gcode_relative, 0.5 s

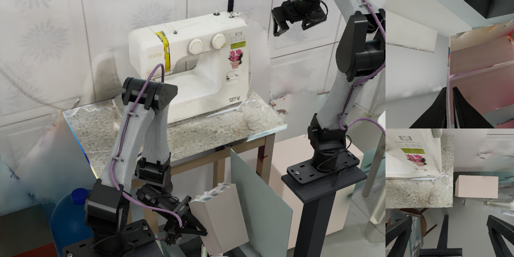R 272 -346 315, 47 0 -89, -1 -100 0, 90. L 23 48 -63, -79 -54 -29, 61 -75 -24, 7. Camera -711 441 903, 71 -35 -61, -44 -90 0

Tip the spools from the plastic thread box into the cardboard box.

T2 G91 G1 X-0.2 Y0.5 Z-0.2 A0.1 B-0.2 C0.1 S0.0
